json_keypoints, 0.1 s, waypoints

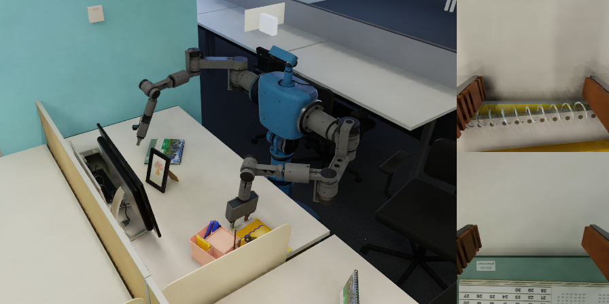R 575 -485 93, 31 -21 -93, -56 -83 0, 68. L 449 254 15, 0 -17 -99, -100 -1 0, 67. Camera 1211 1300 1269, -46 -68 -56, -83 56 0
{"right": {"points": [537.8, -459.2, 204.6, 599.3, -448.8, 93.2, 549.9, -521.1, 93.6]}, "left": {"points": [448.9, 274.5, 133.6, 405.1, 253.4, 15.5, 492.4, 254.5, 15.3]}}

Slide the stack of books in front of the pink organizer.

{"right": {"points": [536.0, -458.2, 192.4, 597.4, -447.0, 80.8, 548.1, -520.0, 81.2]}, "left": {"points": [449.2, 273.3, 133.6, 405.2, 252.1, 15.5, 493.2, 253.6, 15.3]}}
